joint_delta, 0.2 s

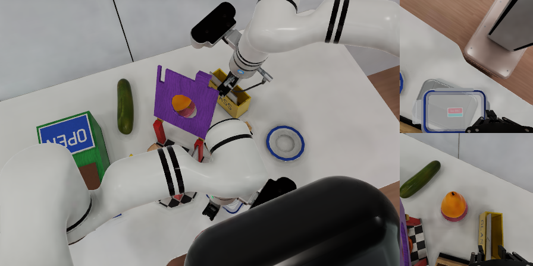R joints 67 85 -139 -68 -111 -69 206, 454 -158 136, 27 1 -96, 42 -90 11, 33. L joints -79 -118 139 79 116 86 -126, 211 -30 90, 0 1 -100, -53 85 1, 2. Camera 99 56 767, 38 -15 -91, -36 -93 0

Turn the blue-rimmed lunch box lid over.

R392404510304455570518528 L482524502511467493491498
